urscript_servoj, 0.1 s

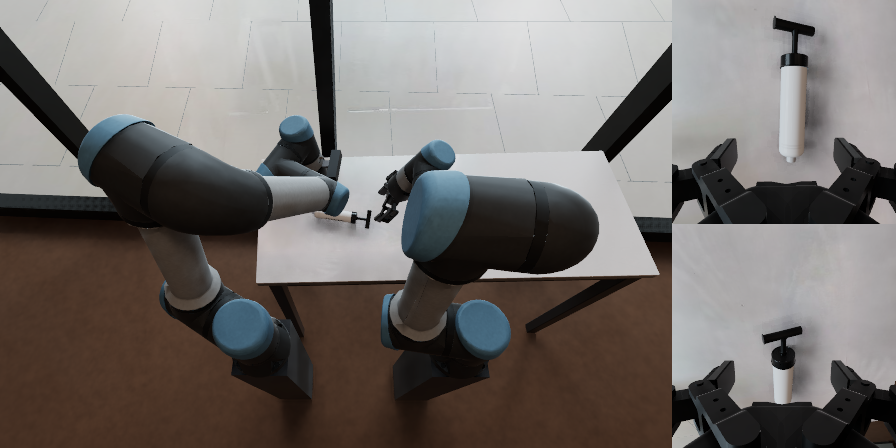R joints -188 -86 140 -145 -66 92, 393 -68 115, 7 40 -91, -99 17 0, 85. L joints -210 -78 129 -145 -100 67, 433 98 108, -3 -19 -98, -99 14 0, 85. Camera -188 36 1086, 47 2 -88, 1 -100 -2
servoj([-3.2814, -1.5037, 2.4424, -2.5239, -1.1453, 1.6031]) # right
rq_move(0) # right
servoj([-3.6708, -1.3625, 2.2551, -2.5292, -1.7511, 1.1740]) # left
rq_move(0) # left

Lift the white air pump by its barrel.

servoj([-3.6832, -1.3000, 2.2837, -2.6203, -1.7714, 1.2526]) # left
